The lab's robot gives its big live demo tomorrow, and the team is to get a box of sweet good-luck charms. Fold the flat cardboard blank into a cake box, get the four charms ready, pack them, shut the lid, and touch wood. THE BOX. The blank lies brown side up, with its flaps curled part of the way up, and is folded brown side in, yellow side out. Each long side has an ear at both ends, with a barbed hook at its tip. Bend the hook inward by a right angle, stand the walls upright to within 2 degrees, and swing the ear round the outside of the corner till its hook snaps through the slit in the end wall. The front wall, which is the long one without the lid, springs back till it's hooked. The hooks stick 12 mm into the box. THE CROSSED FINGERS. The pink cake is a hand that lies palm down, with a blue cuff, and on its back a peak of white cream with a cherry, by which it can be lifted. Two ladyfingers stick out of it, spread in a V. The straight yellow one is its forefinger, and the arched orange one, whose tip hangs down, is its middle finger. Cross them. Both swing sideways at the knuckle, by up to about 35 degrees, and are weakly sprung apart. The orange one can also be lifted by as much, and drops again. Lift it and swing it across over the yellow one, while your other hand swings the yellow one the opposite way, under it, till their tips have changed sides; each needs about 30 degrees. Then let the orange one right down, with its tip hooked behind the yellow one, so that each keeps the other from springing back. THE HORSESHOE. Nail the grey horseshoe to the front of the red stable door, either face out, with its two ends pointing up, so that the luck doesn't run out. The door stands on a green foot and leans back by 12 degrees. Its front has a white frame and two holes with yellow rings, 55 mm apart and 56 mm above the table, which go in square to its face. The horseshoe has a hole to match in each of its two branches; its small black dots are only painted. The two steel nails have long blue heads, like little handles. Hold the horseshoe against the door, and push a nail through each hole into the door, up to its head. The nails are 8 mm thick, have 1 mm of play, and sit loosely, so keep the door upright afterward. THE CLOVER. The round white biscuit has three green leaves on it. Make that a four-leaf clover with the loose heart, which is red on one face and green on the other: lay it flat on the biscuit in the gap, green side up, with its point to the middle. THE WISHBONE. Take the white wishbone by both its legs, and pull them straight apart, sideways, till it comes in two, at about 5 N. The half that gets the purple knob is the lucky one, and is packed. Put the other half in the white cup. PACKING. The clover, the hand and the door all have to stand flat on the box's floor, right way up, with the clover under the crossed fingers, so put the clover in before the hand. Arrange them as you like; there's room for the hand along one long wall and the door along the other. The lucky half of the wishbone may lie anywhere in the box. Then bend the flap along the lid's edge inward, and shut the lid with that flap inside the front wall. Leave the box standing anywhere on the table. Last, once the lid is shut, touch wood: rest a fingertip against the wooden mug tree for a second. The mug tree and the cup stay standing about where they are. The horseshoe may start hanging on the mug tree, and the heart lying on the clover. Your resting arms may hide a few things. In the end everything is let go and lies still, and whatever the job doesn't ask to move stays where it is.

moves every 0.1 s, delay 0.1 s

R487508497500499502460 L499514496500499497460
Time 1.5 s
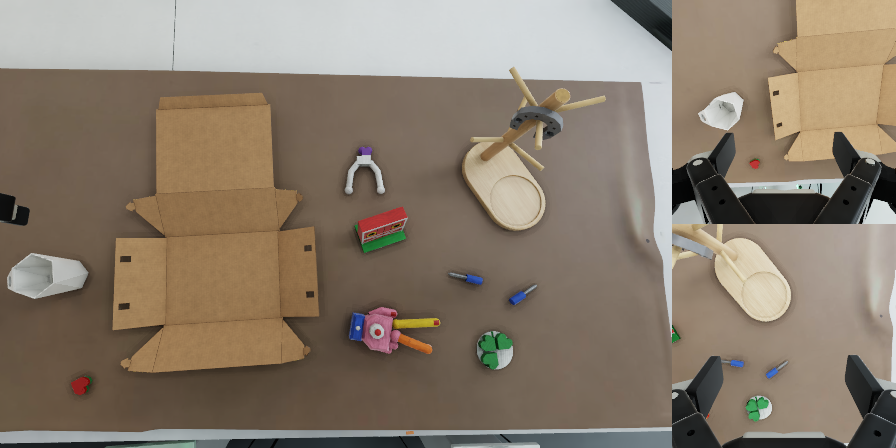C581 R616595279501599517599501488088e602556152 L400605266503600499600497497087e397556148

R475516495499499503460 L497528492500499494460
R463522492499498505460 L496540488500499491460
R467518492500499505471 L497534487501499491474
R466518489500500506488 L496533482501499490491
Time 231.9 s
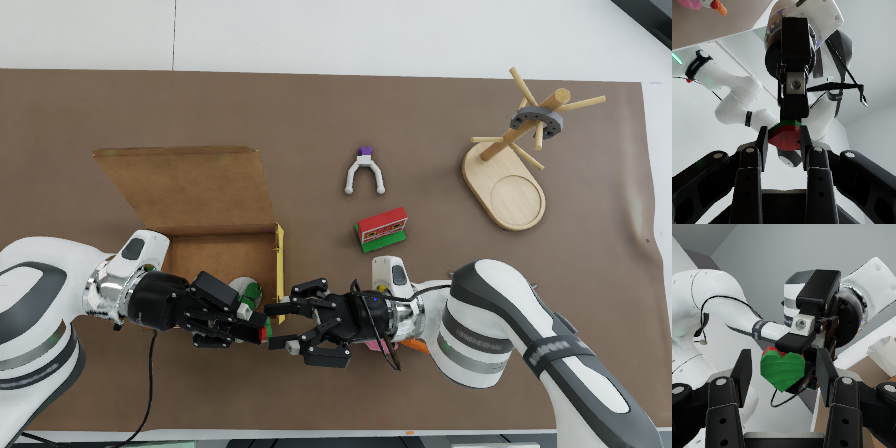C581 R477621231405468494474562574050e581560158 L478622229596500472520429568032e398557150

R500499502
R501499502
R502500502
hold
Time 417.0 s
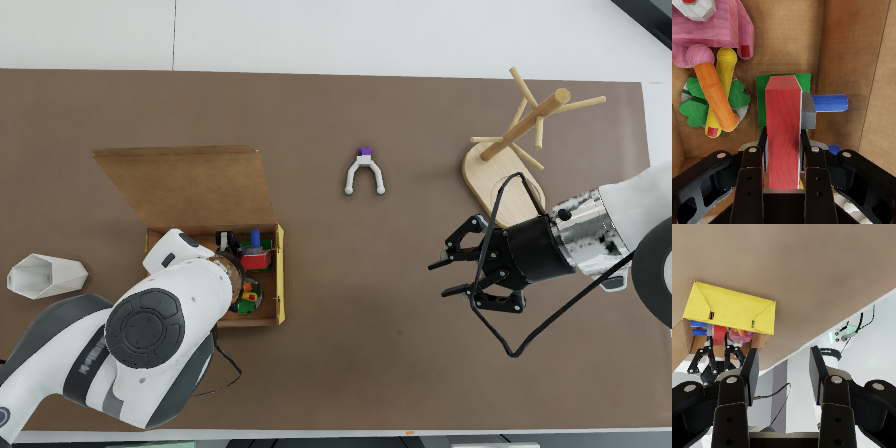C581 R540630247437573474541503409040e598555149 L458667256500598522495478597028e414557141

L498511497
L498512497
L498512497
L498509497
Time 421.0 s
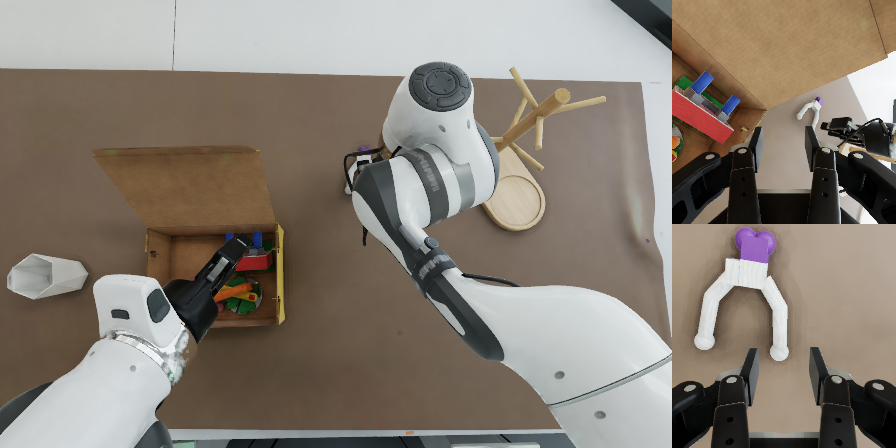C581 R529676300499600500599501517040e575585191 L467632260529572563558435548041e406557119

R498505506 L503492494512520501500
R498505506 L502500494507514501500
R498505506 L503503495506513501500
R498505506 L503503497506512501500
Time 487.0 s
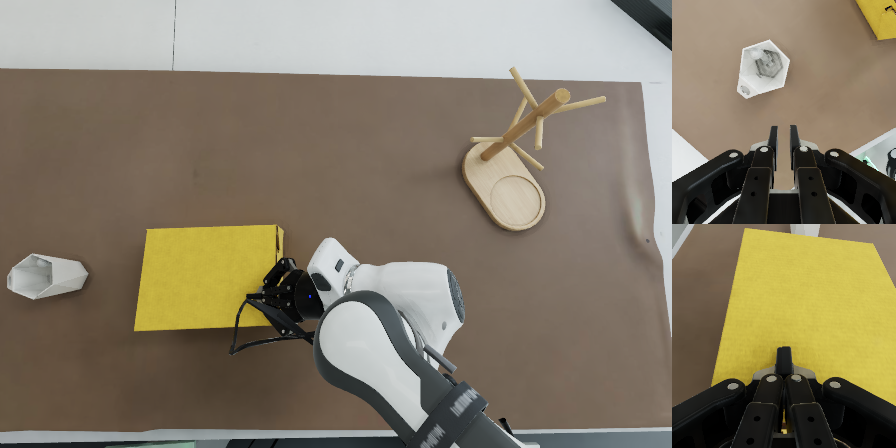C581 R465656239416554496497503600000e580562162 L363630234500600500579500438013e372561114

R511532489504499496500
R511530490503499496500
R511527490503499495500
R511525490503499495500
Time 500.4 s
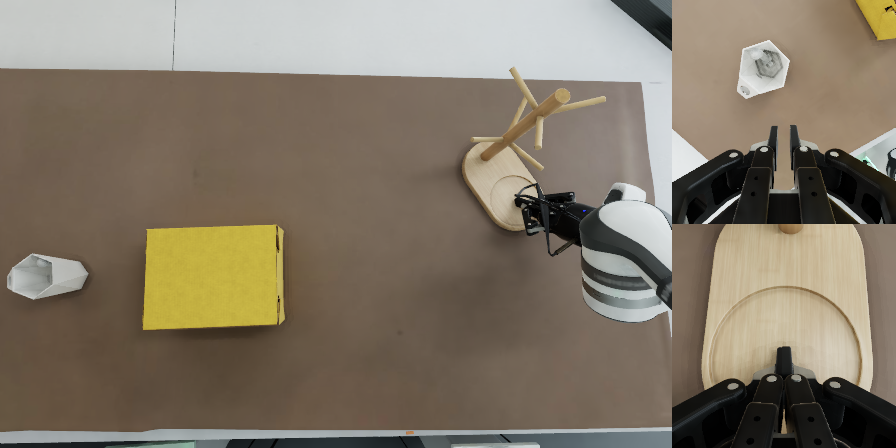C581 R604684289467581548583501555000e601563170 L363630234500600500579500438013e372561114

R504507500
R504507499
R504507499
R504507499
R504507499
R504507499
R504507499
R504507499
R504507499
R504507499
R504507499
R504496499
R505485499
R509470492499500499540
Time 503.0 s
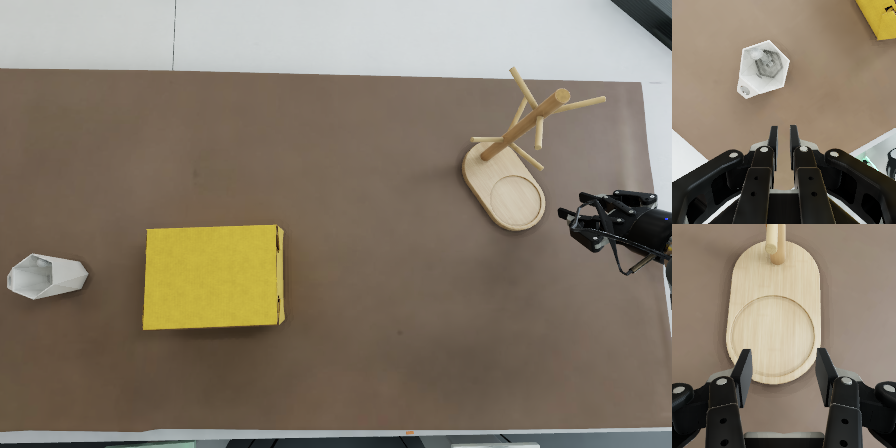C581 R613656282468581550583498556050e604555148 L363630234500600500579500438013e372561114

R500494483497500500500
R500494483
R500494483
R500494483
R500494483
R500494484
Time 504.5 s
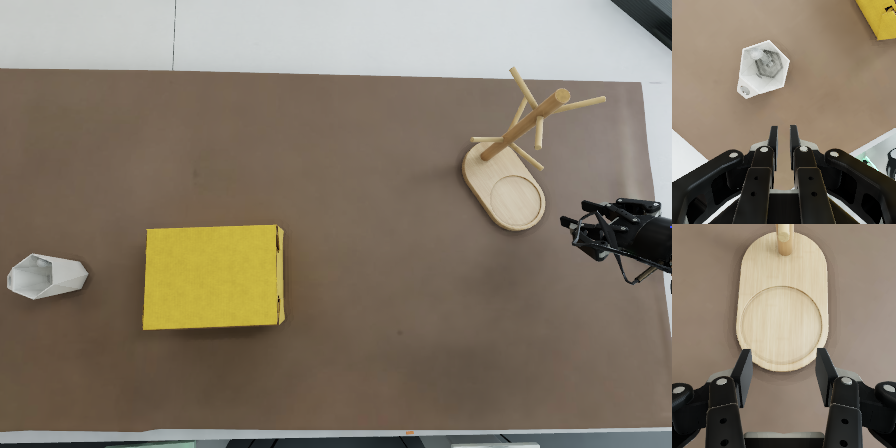C581 R613655278468582548583500556050e604554144 L363630234500600500579500438014e372561114

L500500500500500500534
L500500500500500500520
L500500500500500500507
hold
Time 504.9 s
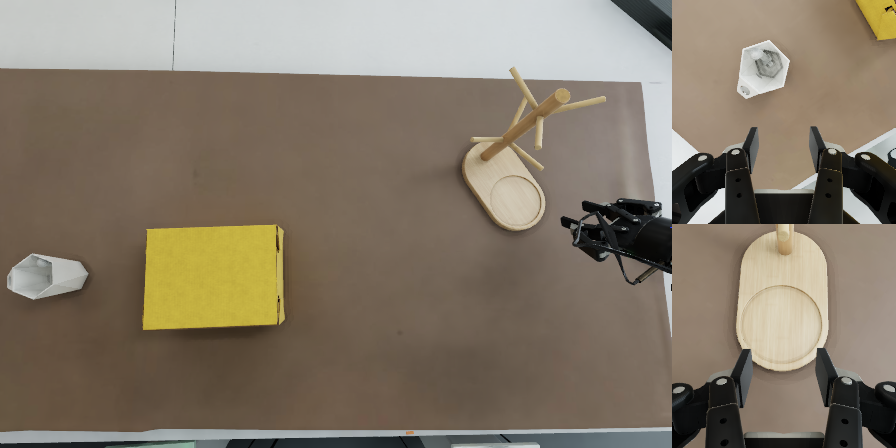C581 R613655277468582548583500556050e604554144 L363630234500600500579500438049e372561114

hold
hold
hold
hold
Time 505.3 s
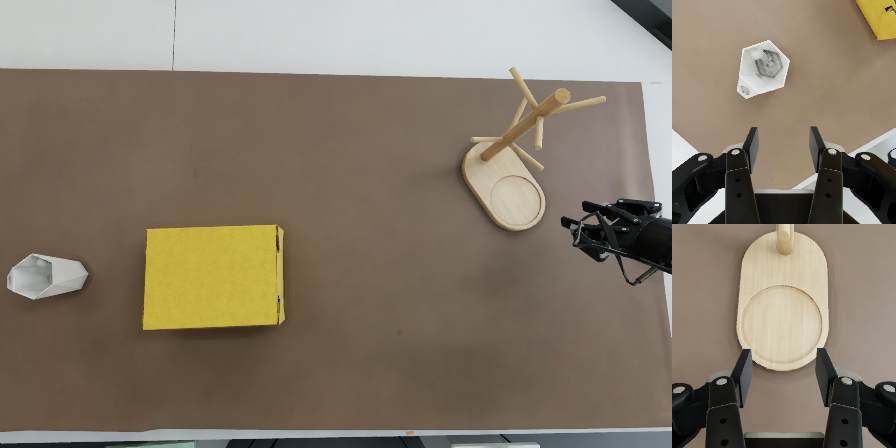C581 R613655277468582548583500556050e604554144 L363630234500600500579500438049e372561114

hold
hold
hold
hold
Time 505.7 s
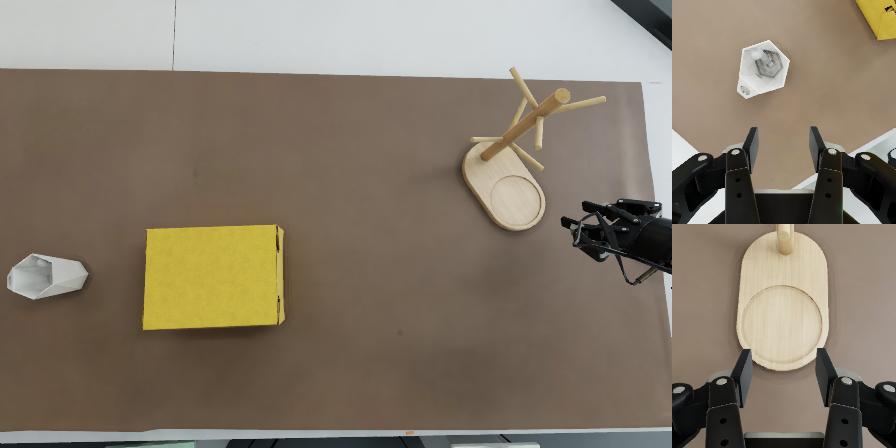C581 R613655277468582548583500556050e604554144 L363630234500600500579500438049e372561114

hold
hold
hold
hold
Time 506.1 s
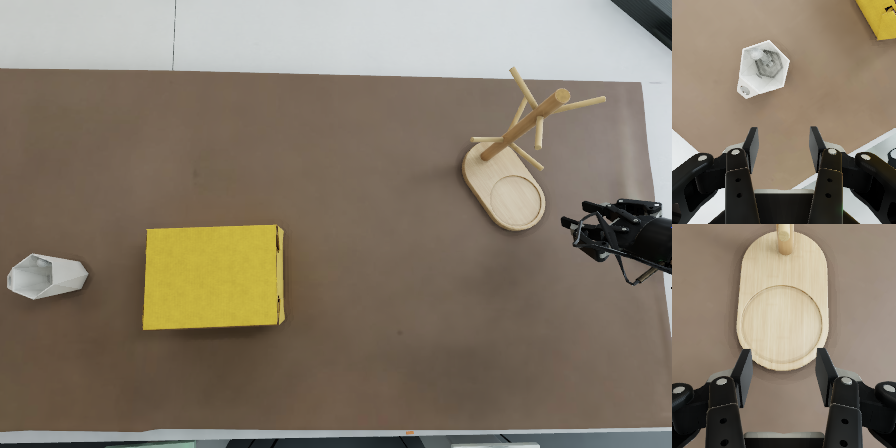C581 R613655277468582548583500556050e604554144 L363630234500600500579500438049e372561114

done
